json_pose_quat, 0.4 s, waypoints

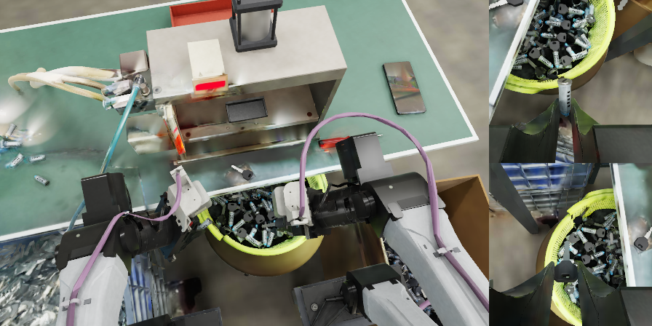R 160 -67 120, 11 83 -54, 99 -10 6, 23. L 188 86 96, 18 -76 -62, -93 -35 15, 11. Camera 58 26 729, 36 -8 -93, -22 -98 0
{"right": {"position": [0.160, -0.067, 0.120], "rotation": [0.301, -0.640, -0.601, -0.371], "gripper": 0.023}, "left": {"position": [0.188, 0.086, 0.096], "rotation": [0.301, 0.757, -0.486, 0.315], "gripper": 0.011}}

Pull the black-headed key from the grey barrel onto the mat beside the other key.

{"right": {"gripper": 0.000}, "left": {"position": [0.212, 0.175, 0.129], "rotation": [0.154, 0.892, -0.307, 0.295], "gripper": 0.000}}
